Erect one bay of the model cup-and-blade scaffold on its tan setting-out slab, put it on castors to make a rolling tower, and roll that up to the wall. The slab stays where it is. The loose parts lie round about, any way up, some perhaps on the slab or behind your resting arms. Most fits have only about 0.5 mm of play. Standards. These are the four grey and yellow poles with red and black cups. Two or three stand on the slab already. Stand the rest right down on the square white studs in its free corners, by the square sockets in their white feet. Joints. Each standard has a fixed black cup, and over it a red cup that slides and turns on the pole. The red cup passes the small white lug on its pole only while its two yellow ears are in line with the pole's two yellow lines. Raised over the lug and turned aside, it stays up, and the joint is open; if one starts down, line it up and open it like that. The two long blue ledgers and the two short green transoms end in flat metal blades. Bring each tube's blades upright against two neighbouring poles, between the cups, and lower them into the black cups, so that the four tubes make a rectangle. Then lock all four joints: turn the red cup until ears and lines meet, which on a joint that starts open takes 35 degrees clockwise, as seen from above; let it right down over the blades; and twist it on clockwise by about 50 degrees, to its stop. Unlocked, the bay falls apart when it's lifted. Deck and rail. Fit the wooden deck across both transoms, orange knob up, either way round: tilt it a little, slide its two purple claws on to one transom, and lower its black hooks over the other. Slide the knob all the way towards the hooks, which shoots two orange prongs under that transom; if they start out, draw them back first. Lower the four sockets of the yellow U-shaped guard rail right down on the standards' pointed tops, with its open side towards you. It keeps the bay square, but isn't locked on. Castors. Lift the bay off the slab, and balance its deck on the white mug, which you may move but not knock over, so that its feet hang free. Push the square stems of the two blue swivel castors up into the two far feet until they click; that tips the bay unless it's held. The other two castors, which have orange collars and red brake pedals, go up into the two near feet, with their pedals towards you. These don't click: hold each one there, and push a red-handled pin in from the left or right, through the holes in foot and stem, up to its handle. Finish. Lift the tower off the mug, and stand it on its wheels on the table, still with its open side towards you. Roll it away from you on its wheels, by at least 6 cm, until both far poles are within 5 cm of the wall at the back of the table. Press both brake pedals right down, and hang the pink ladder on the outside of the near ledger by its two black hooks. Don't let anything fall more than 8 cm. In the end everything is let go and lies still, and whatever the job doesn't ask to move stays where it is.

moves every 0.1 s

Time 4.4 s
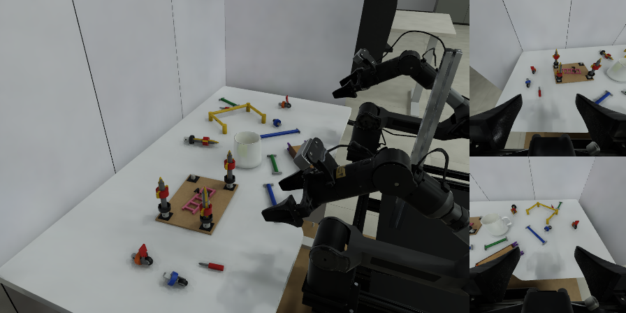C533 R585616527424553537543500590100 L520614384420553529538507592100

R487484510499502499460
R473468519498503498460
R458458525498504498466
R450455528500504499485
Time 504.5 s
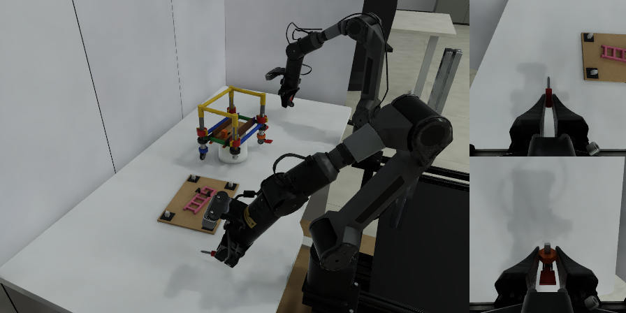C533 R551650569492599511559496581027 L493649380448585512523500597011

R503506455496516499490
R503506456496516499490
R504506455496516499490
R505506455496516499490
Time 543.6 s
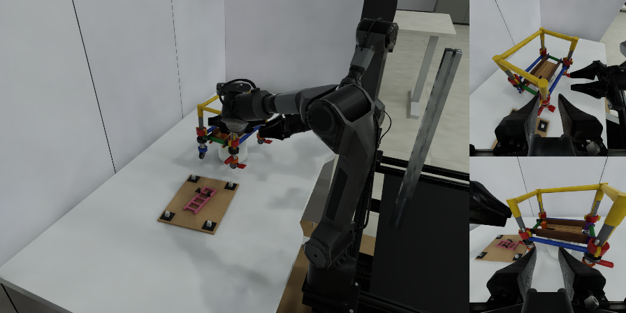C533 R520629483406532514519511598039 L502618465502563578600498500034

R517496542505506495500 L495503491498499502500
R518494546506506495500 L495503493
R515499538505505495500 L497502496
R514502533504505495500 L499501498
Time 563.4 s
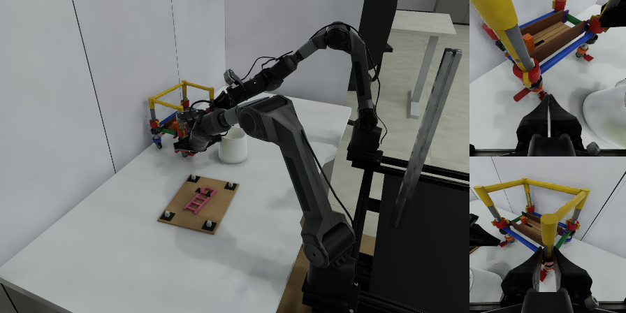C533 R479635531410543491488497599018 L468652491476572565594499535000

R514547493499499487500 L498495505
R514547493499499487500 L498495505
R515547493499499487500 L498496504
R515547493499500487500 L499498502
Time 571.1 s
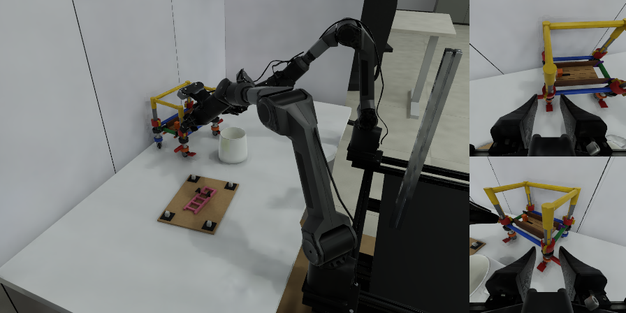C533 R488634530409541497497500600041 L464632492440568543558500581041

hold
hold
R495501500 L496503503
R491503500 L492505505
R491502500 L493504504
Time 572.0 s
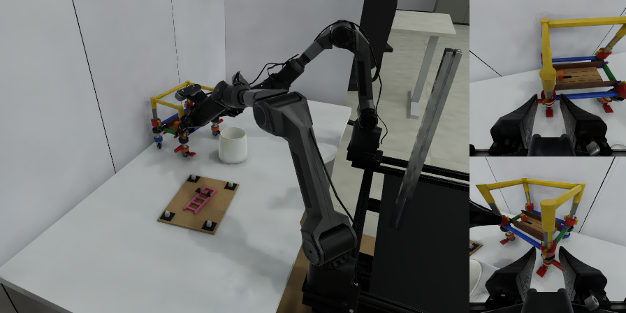C533 R484637530409541497497501600041 L461635494440568542559502581041

R490501501 L492505504
R490500501 L492504504
R492500501 L493503504
R495500501 L495501502
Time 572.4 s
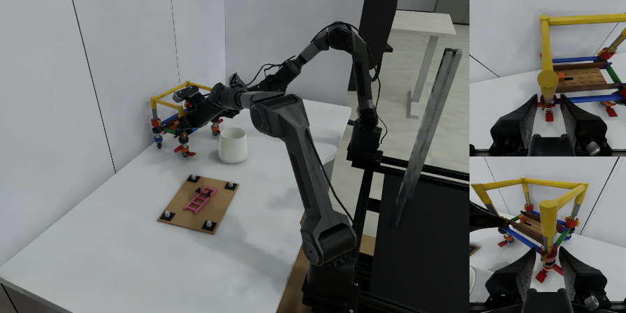C533 R482637530409541497497501600041 L459636495440568542559502581041

R497499502 L497500501
R498499502 L497499500
R498498502 L498500499
R499499501 L498500499
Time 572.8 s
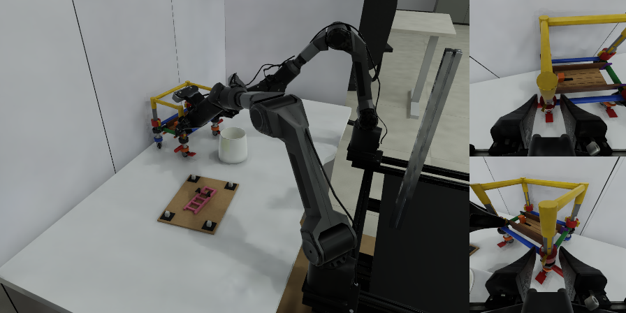C533 R481637530409541497497501600041 L459636496440568542559501581041

L498500499
hold
hold
hold
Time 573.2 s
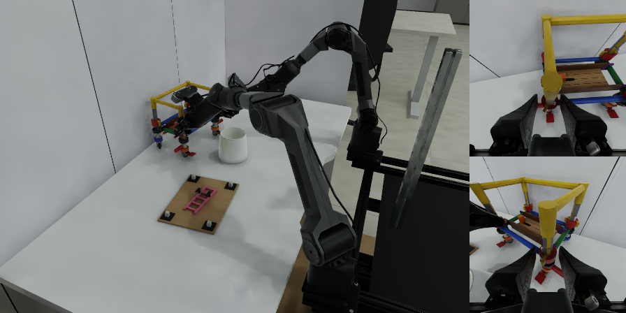C533 R481637530409541497497500600041 L458636495440568542558501581041

hold
hold
hold
hold
R500500500500499500495 L500500500500501500495
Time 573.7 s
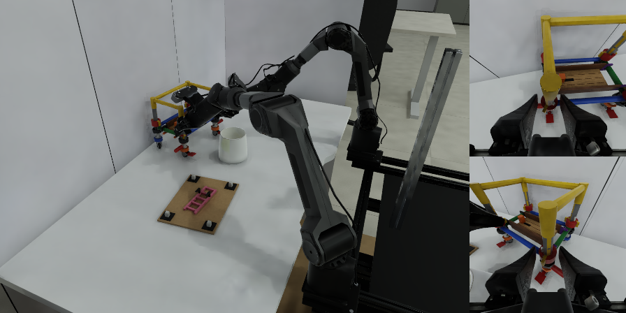C533 R481637530409541497497500600040 L458636496440568543559501581040

R500500500500499500495 L500500500500501500495
R500499500500499500492 L500500500500500500492
R500499500500500501492 L500500499500500500492
R500500501499500500492 L500500499500500499492
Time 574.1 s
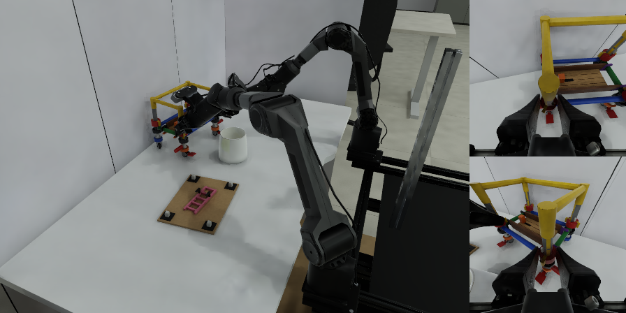C533 R481637530409541497496500600031 L458636496440568543559501581031

R500500501499500500492 L500500499500500500492
R500500500500500500495 L500500500500500500492
R500500500500500501495 L500500499500500500495
R500500500500500501506 L501500499500500500506
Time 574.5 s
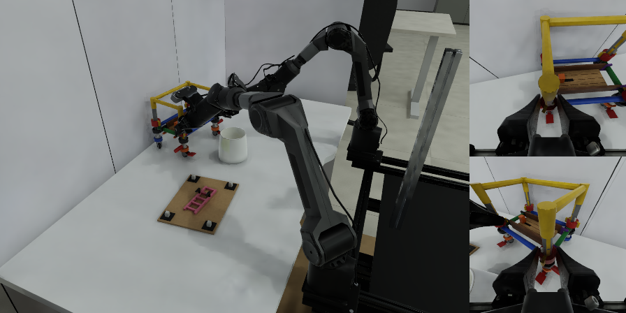C533 R481637530409541496496500600031 L458636496441568543559500581030

hold
hold
hold
hold
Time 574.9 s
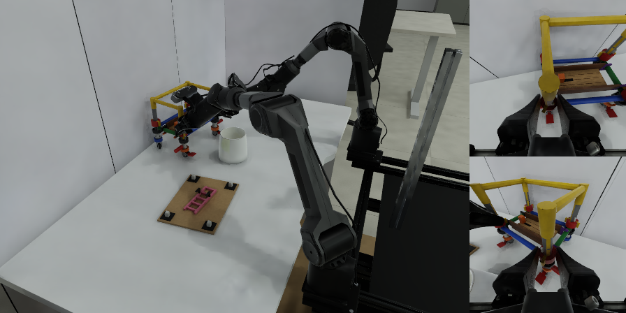C533 R481637530409541496496500600031 L458636495441568543559500581030

hold
hold
hold
R499500501 L500500501500504500500
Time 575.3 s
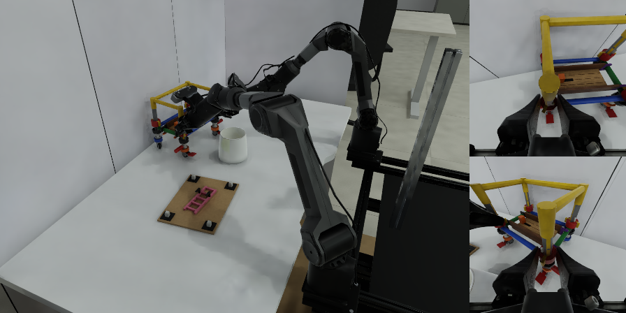C533 R481637530409541496496500600031 L458636495441568543559500581030

R497500502 L500500501500509500500
R495499503500501500500 L500500501499512501500
R494499503 L501500501500513501500
R494500504500502499500 L500500501500513500500
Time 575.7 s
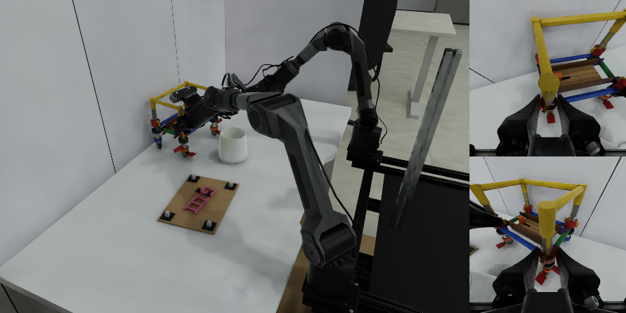C533 R480637530408540496496500600031 L458636495445568549567501574030

R494500504 L501500501500513500500
R494500504 L501500501499513500500
R494500505 L501500500499513500500
R493499505500502499500 L501500500499514501500
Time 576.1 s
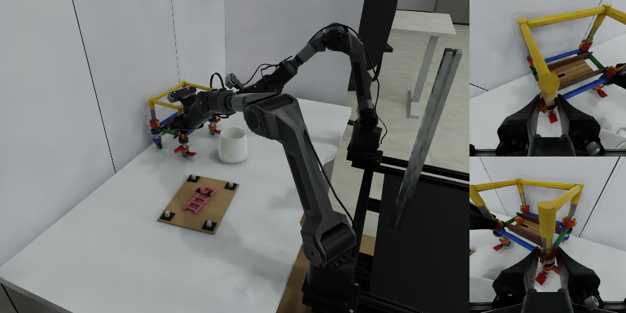C533 R479637531408540498497500600031 L458636496453568556577501563030

R493500504 L501500501500514501500
R494500504500502499500 L501500501500513500500
R494500504 L501500500500513500500
R494500504500503499500 L502501500499513500500
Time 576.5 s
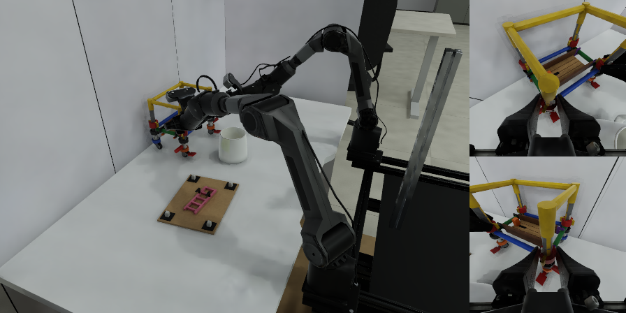C533 R477637533408540499499500600031 L459636496463568564587501550030

R494500504 L502501501499514500500
R495500504500504499500 L501501501499515500500
R496500502500504499500 L501500502500516500500
R498500501500505499500 L501500502500517500500
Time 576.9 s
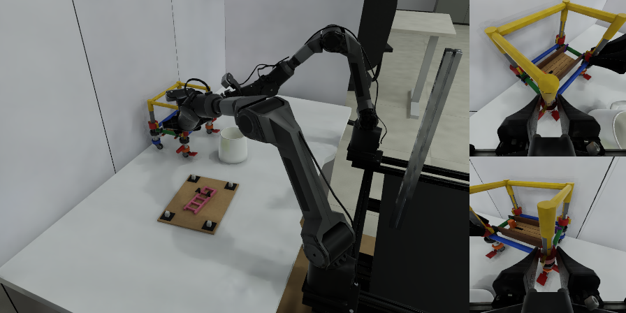C533 R476637533408540502502501600031 L460636496472568568593501537030

R498500501500505499500 L501500502500518500500
R499500501500505499500 L501500501500519500500
R499500501500506499500 L501500501500519500500
R499500500500506499500 L502500501500519500500
